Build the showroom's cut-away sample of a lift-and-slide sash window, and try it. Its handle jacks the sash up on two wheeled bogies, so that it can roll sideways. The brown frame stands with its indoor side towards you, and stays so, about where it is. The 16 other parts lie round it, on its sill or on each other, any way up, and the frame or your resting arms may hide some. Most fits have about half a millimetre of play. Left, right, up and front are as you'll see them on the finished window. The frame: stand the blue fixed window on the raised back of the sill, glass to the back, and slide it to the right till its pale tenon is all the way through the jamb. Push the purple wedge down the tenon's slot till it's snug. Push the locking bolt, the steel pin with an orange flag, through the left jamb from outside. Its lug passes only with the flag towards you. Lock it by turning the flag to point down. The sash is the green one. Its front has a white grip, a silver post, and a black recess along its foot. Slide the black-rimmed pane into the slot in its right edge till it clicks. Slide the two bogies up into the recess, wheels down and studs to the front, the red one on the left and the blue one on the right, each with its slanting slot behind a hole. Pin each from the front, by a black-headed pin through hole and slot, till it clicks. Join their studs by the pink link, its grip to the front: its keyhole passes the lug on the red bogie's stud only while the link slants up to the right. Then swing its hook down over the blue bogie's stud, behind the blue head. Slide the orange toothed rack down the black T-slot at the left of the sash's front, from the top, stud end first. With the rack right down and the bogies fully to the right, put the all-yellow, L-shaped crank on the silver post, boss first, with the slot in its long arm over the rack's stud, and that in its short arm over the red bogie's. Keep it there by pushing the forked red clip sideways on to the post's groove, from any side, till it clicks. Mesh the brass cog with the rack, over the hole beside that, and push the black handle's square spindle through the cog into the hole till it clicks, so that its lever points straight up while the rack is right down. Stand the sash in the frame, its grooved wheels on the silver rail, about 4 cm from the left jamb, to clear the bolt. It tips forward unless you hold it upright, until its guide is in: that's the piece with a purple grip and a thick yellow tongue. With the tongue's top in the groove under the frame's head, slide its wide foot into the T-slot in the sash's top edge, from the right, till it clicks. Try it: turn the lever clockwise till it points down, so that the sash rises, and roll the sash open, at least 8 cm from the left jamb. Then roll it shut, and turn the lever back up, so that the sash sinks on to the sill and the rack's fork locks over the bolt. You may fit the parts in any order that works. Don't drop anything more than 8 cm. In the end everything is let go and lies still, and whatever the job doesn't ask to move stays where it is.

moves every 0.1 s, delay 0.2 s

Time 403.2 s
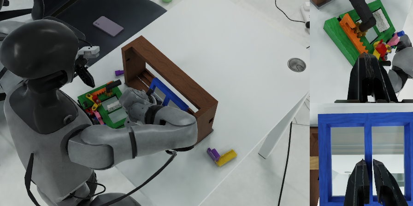C557 R506740405545582536436502577010e514684356 L451749431557563447483446418000e398689433

R504492508
R503492507e499493504
R502492507503500499491
R502493505
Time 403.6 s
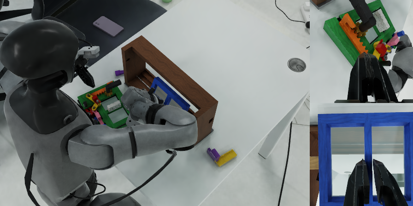C557 R507740406545582536436502577010e514683356 L451749431557563447483446418000e398689433

R500495504
R500495504
R500495504
R500497503
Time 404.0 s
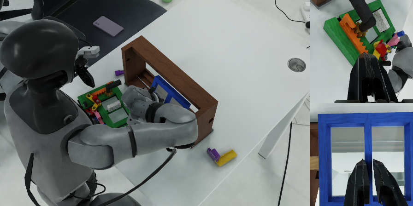C557 R507739407546581537436501577010e514682357 L451749431557563447483446418000e398689433

R500498502
hold
hold
hold
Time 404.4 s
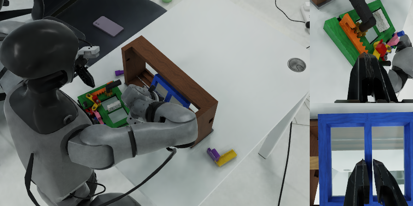C557 R507738408546580538436501577010e514681357 L451749431557563447483446418000e398689433

hold
R504499504
R508499507
R507500506
R507500505
R507499505
R508499506
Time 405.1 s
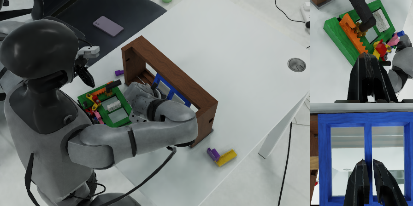C557 R509737409546580538436501577010e514680358 L451749431557563447483446418000e398689433

R506500504
R506500503
R505499503
R505499504
